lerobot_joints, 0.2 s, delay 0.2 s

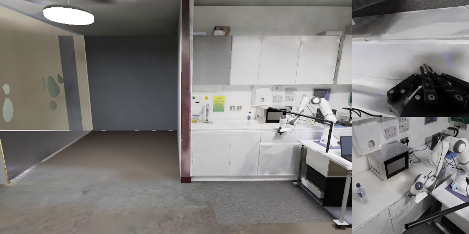R joints 62 28 13 -118 -48 129 112, 513 -233 -89, -21 -44 -87, 98 -7 -20, 0. Camera 2028 2629 789, 2 -98 -21, -100 -2 0
{"j1.pos": 62.3, "j2.pos": 27.7, "j3.pos": 13.0, "j4.pos": -117.7, "j5.pos": -48.3, "j6.pos": 129.2, "j7.pos": 112.2, "grip.pos": 0}

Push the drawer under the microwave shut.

{"j1.pos": 62.5, "j2.pos": 28.3, "j3.pos": 12.2, "j4.pos": -116.7, "j5.pos": -50.3, "j6.pos": 129.4, "j7.pos": 112.2, "grip.pos": 0}
